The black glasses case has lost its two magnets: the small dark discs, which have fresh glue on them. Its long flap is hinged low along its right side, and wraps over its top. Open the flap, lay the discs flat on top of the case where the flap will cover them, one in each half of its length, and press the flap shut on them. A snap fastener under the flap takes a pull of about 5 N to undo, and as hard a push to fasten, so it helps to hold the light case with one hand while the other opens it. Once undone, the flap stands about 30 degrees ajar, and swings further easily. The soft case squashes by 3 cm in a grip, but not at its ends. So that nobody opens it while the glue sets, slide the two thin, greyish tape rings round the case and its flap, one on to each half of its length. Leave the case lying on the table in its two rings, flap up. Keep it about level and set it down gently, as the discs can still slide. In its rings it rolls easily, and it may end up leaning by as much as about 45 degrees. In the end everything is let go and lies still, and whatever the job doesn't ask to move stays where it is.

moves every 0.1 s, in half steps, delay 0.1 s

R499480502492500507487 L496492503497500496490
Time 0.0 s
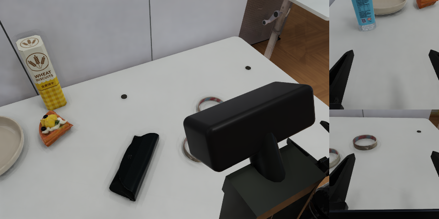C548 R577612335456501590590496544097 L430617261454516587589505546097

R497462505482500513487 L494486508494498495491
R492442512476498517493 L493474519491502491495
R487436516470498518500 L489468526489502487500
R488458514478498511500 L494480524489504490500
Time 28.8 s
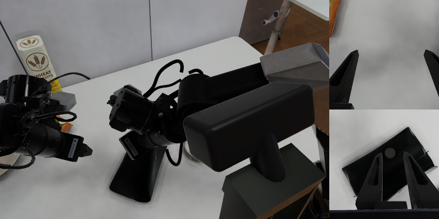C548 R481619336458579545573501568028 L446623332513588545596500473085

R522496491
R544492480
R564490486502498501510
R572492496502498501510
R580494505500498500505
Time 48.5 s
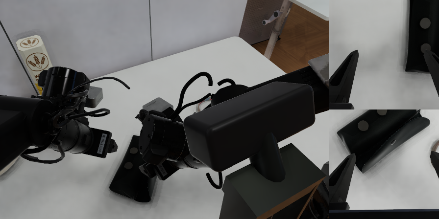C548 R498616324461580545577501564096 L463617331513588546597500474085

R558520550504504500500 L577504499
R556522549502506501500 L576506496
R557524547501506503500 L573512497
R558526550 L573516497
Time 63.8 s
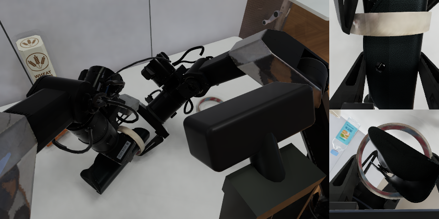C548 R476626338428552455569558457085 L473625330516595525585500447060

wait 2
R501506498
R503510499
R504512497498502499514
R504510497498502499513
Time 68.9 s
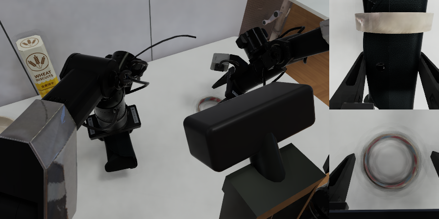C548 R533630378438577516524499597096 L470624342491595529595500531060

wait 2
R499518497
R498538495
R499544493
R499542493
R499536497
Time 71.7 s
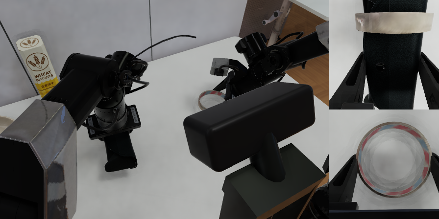C548 R533633377438577516524499597084 L470624342491595529595500531060

R501494503
hold
R493480492511494497490
R486462484523488494490
R472454467532482494490
R467462456533480492490
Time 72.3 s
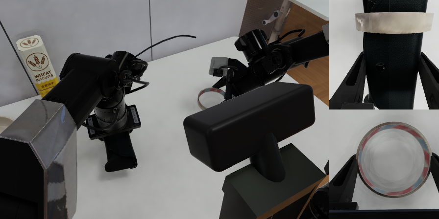C548 R531628375439577520519489598084 L470624342491595529595500531060

R460478441533478492490
R456488437534478491490
R456494432534478491490
R457494431533476492490
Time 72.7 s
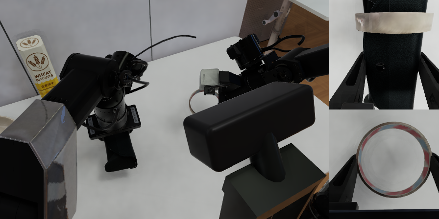C548 R524624366441574532504464593084 L470624342491595529595500531060

R457494431531476491490
R456494432532478490490
R454494432534478491490
R455494430533476492490
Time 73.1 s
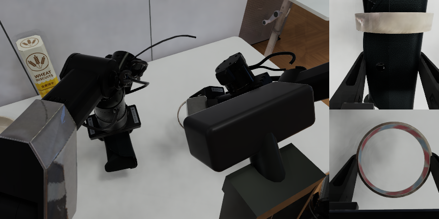C548 R516622354441570541489443581084 L470624342491595529595500531060

R457494431531476491490
R457496431532476490490
R454496432534476491490
R457500431532478490490
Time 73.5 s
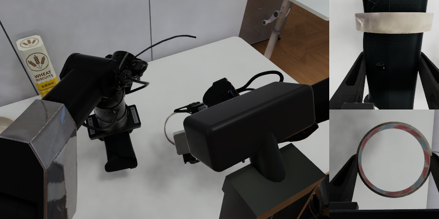C548 R507619342439562549474426562084 L470624342491595529595500531060

R457500431532478490490
R456498432532478490490
R453496433531478491490
R453496433531478491490
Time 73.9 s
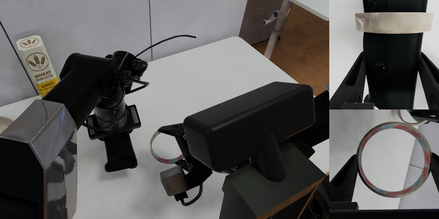C548 R499619330436555554461416538084 L470624342491595529595500531060

R451500439532478490490
R450504445534478491490
R449512460530482493490
R451518473524484492490
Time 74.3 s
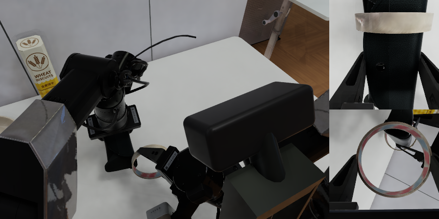C548 R490618319431545557451413510084 L470624342491595529595500531060

R459518483521488495490
R469514491515492497490
R477516493513494497490
R479512496510496498490
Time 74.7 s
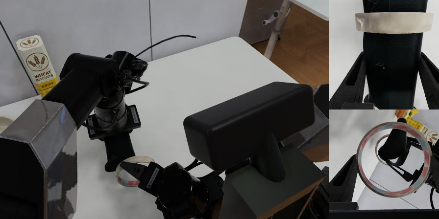C548 R482621316428540556447415493084 L470624342491595529595500531060

R482510495508496497490
R484508496508496497490
R486506497507496499490
R486508497507496499490
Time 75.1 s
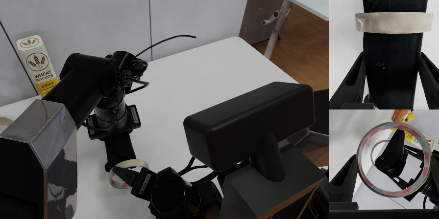C548 R479622315427538556446417486084 L470624342491595529595500531060

R486508497507496499490
R492508498
R498504499
hold
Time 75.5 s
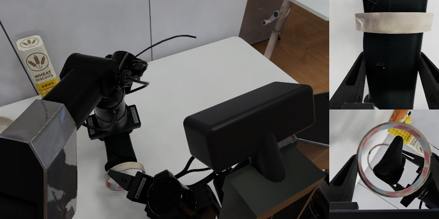C548 R477623315426536556446418482084 L470624342491595529595500531060

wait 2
R497502505
R496504512498500499490
R496504516
R496502521
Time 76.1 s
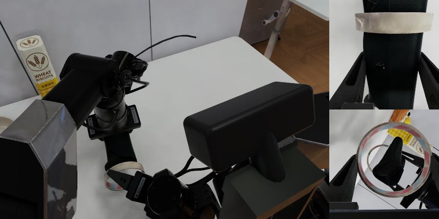C548 R476624315425536556446417482084 L470624342491595529595500531060

R495502518
R494502515
R491500513
R487500511
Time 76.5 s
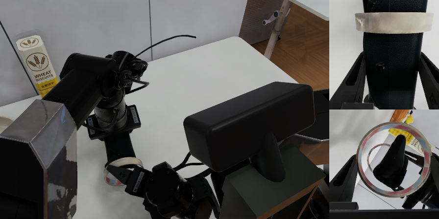C548 R476624318426537556446418482084 L470624342491595529595500531060

R487500516
R490502520
R492502529 L503500499
R492502537 L505500498
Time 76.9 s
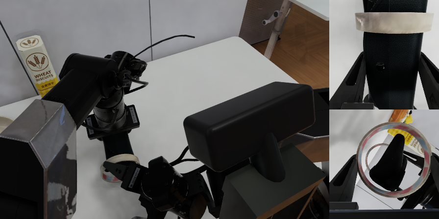C548 R474624320425537556446418482084 L469624343490595529595501531060

R495500527
R495500522
R493500519
R493500521
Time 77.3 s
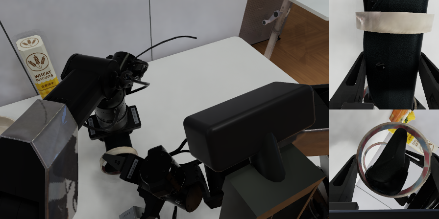C548 R473624325426537556446418482084 L470624342491595528595500530060

R494500520
R495500518
R495500518
R494500520
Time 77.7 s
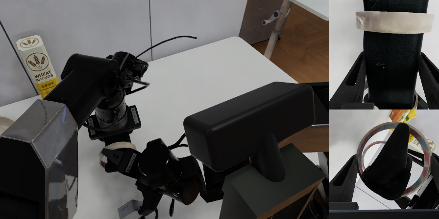C548 R472624328426537556446418482084 L470624342491595528595500531060

R497500514
R498500508
hold
hold
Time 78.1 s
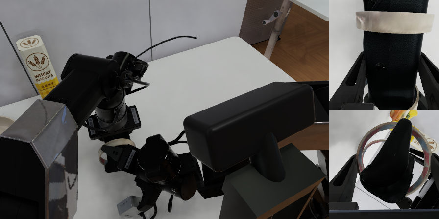C548 R471624329426537556446418482084 L470624342491595528595500531060

hold
R501506503
R503510504
R505512503500502500514
R505514503501500498513
R505512503499500497509
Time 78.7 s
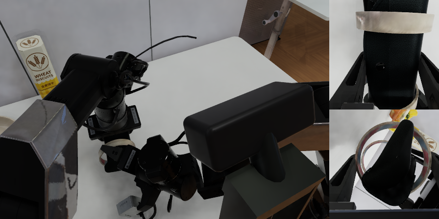C548 R471624330425536556447417482091 L469624342491595528595500531060

R504508502
R519496489
R534488477
R552474473
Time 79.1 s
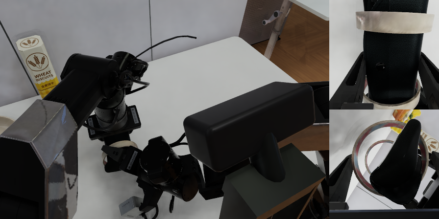C548 R473625329426537556446418483096 L469624342491595528595500531060

R563466474
R564466481
R564468499 L500508500
R566470516 L500516500
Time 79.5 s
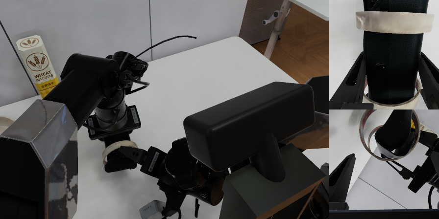C548 R484619326426537556446418483096 L470624343491595529595500531060

R568468526 L499522497
R566470529 L499520497
R559472526 L499514497
R552478522 L500508500
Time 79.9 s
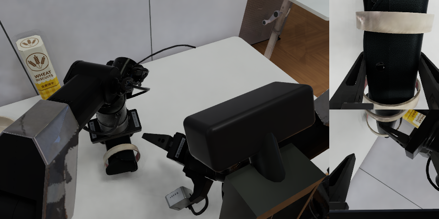C548 R496613330426537556446418483096 L470628342491595529595500531060

R542482519 L500508500
R529490513 L500506500
R524492510 L499508497
R522494509 L500510500
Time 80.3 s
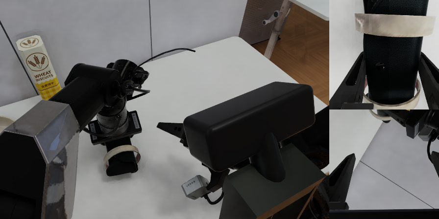C548 R503610333426536556446417483096 L470629343491595529595500531060

R520494508 L501510498
R519496507 L500510500
R517496506 L498508499
R512498504 L501512498
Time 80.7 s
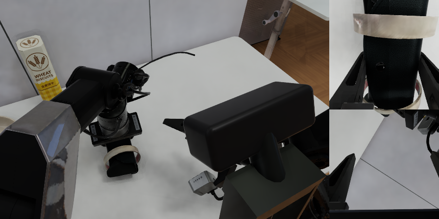C548 R506608334426537556446417483096 L470630343491595529595500531060

R507500504 L501516498
R504504502 L499514497
R504504500 L498508499
R504504500
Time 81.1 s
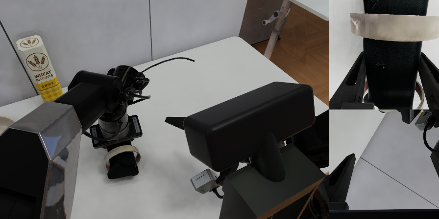C548 R506608334426536556446417483096 L470633342491595529595500531060

R504502500
hold
hold
hold
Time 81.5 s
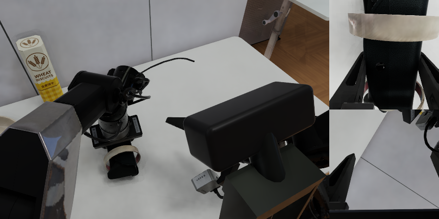C548 R507608334426537556446418483096 L470633343491595529595500531060

L500502500500500500514
L500500500
hold
L499500497
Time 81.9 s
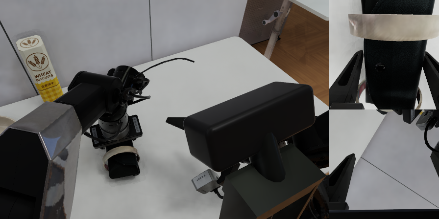C548 R507608334426537556446418483096 L470633343491595529595500531073

L499500497499500502506
L501500498499500502506
L501496498500500500520
L501494498500500500518
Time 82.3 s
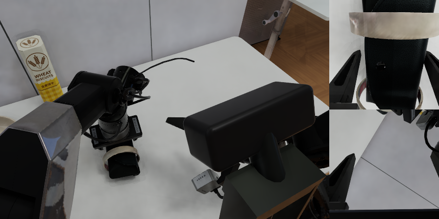C548 R507608334426537556446418483096 L470633342491595529595500531083

L502474492500500500509
L505454487
L508434484
L510424480
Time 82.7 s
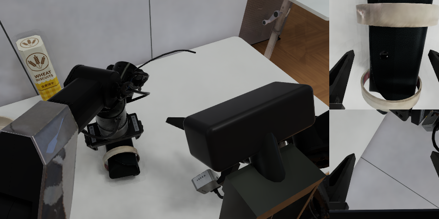C548 R507608334426537556446418483096 L470627340491596527595501531096

L500418469
L492418460
L487430460
L486444466
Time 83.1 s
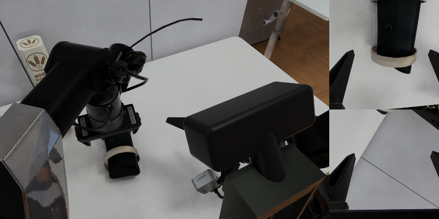C548 R507608334426537556446418483096 L469613333491596527595501531096

L492470480
L497486492
L498496499
hold
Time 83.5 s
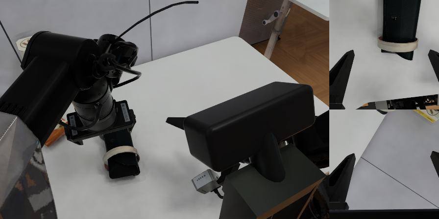C548 R507608334426537556446418483096 L468607330491595529595499531096

hold
hold
hold
hold
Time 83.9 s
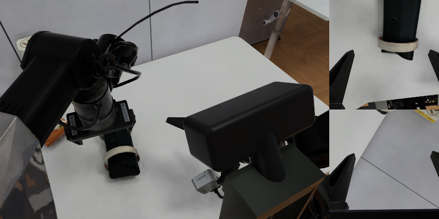C548 R507608334426537556446418483096 L468607330491595529595499531096

hold
hold
hold
hold
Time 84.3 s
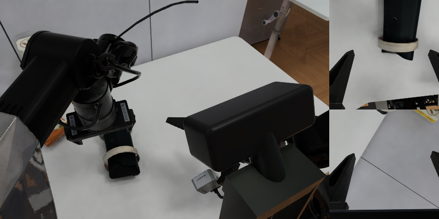C548 R507608334426537556446418483096 L468607330491595529595500531096

hold
hold
hold
hold
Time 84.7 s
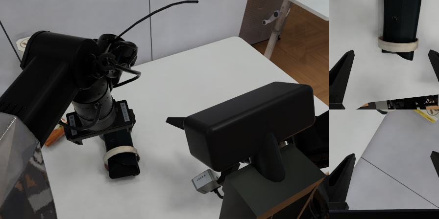C548 R507608334426537556446418483096 L468607330491595529595500531096

done
